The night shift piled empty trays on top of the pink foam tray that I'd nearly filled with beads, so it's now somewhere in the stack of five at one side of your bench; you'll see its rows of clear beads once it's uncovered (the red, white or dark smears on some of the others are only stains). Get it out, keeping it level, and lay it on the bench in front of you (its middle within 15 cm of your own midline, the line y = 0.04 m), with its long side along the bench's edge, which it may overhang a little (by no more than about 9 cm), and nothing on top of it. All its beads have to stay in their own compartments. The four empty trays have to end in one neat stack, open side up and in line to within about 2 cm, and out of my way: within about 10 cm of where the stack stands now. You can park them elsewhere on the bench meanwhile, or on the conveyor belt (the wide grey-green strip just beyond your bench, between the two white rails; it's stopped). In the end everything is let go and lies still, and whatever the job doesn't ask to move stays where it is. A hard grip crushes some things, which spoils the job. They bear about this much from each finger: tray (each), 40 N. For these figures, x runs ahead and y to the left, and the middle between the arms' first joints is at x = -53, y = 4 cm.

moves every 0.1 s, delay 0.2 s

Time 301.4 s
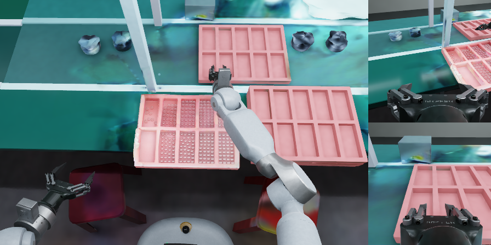C568 R535745417503549587600501495040e572689272 L414712296520555581597500476102e411668147

R502521499
R502514499
R501506500500500499467
R500503500500499499467e502497503
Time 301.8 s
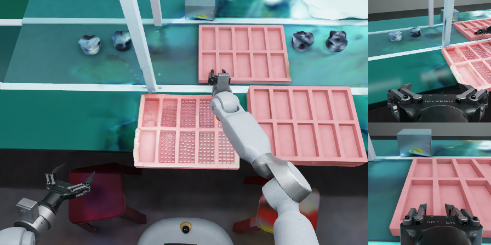C568 R535753417503549587600501495040e570689272 L414712296520555581597500476102e411668147

R500500500500499500477e503497503
R502500500500500500492
R503500500500501500492
R502500500500501500492
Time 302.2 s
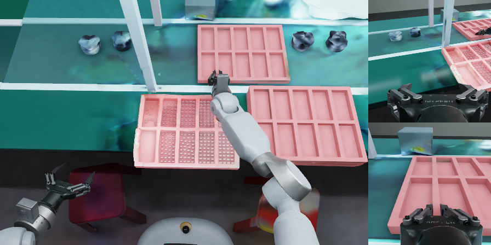C568 R535754417503549587600501497015e569689273 L414712296520555581597500476102e411668147

R501494500
R501487500
R500472501
R500461501
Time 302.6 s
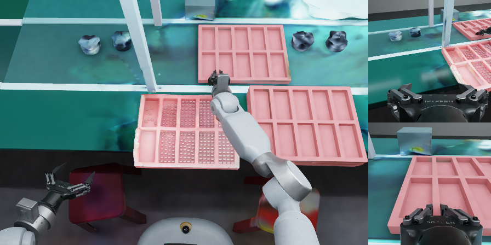C568 R535753417503550587600500496015e570689273 L414712296520555581597500476102e411668147

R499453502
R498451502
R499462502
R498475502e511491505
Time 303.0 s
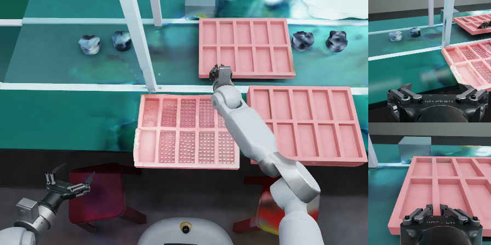C568 R536739416504550586600500495013e575687272 L414712296520555581597500476102e411668147

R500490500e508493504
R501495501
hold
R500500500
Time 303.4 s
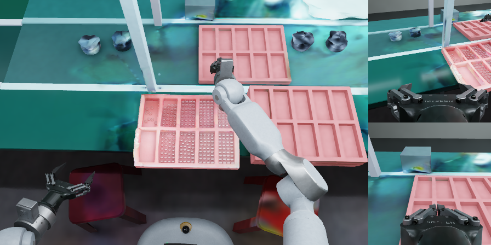C568 R536731417503549587600501496004e579685273 L414712296520555581597500476102e411668147

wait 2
R500506500500500500537
R501513499500500500537
R501526498499500500527
R499536496499500500509
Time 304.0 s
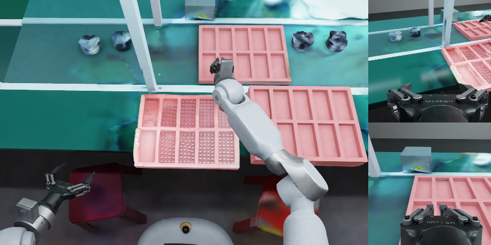C568 R536731417503549587600501495022e578685273 L414712296520555581597500476102e411668147

R499533496
R500525496
R499512498
R498505499
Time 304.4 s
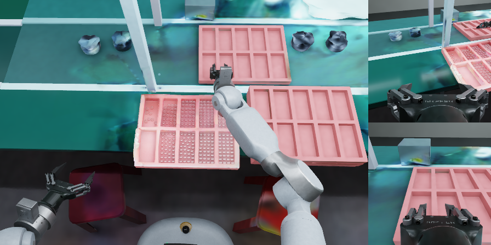C568 R536742416504549587600501495040e576687272 L414712296520555581597500476102e411668147

R498502499
R498501499
R498501499
R498501499
R498501500
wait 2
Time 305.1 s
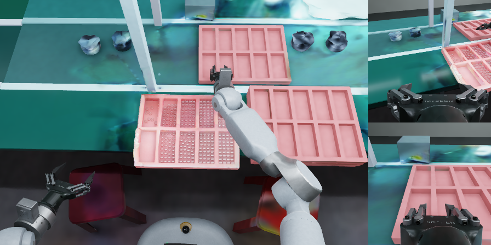C568 R536744416504549587600501495040e576687272 L414712296520555581597500476102e411668147

hold
hold
R500506500
R500512500
R500520499
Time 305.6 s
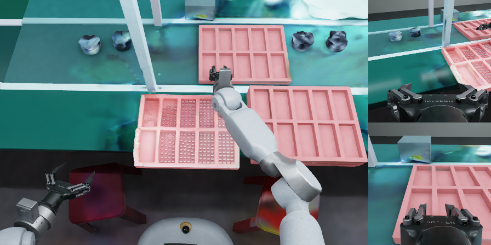C568 R536744416503549587600501495040e575687272 L414712296520555581597500476102e411668147

R501525498
R501522498
R502516498
R501507499499500500467
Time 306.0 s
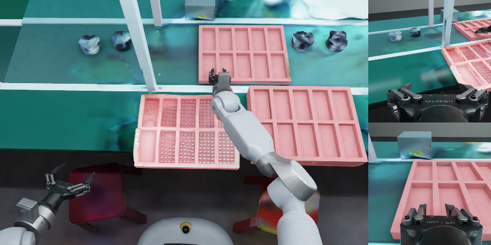C568 R536751416503549587600501496040e573688273 L414712296520555581597500476102e411668147

R500503499499500500467
R500500500500500500477
R500500500500500500492
R500500500500500500492
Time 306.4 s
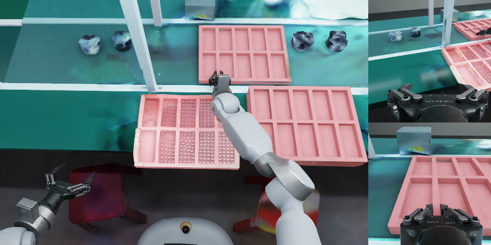C568 R536754416503550587600501496015e572688273 L414712296520555581597500476102e411668147

R500500500500500500492
R500494500
R500487500
R500472501
R502460502
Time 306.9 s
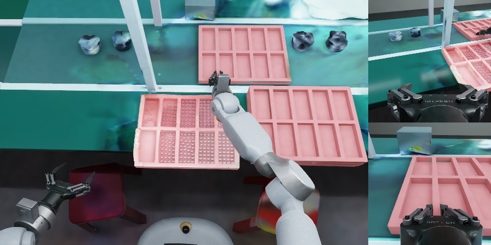C568 R535753416503550587600501496015e572688273 L414712296520555581597500476102e411668147

R501451503e519491502
R500449503
R500461503
R499474502
